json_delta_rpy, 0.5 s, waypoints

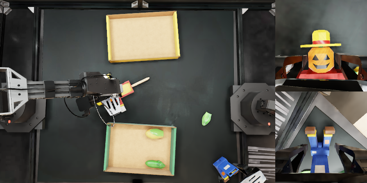R -249 -349 39, 18 15 -97, -62 78 1, 67. L 36 124 18, -10 25 -96, 91 42 1, 50. Camera 1 3 847, 7 0 -100, 1 -100 0

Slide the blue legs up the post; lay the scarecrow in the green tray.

{"right": {"position": {"x": 9.4, "y": 2.9, "z": -20.5}, "rotation": {"roll": 0.1, "pitch": -0.8, "yaw": -0.2}, "grip": 1.00}, "left": {"position": {"x": -0.3, "y": 0.9, "z": 3.7}, "rotation": {"roll": -0.3, "pitch": -0.1, "yaw": 2.2}, "grip": 0.73}}
